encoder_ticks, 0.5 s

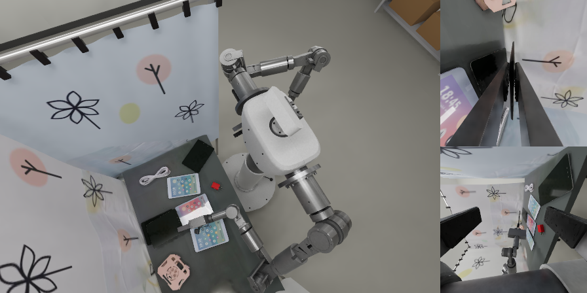R joints 163 111 -132 121 -32 53 -113, 60 -196 216, 99 7 -12, -12 0 -99, 94. L joints -123 -75 -10 103 38 -76 8, 559 149 102, 96 -11 -26, 26 -4 97, 6. Camera 346 200 1302, -14 -31 -94, -90 43 0
3907,3315,540,3421,1688,2654,761,94,643,1195,1939,3220,2480,1181,2144,6

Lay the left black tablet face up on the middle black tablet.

3907,3315,540,3421,1688,2654,761,94,607,1185,1906,3141,2392,1281,2128,0
